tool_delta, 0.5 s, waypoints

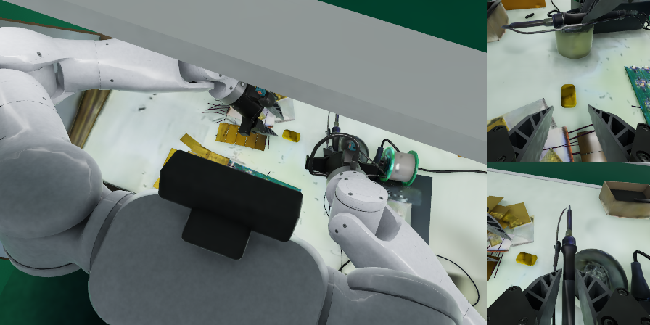R 205 745 234, 12 74 66, 99 -3 -14, 17. L 79 796 308, 66 71 -24, -34 0 -94, 44. Camera 834, 0 96 26, 100 0 0

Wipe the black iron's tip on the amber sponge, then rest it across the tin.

R507511503488502505483 L501498483501500500501
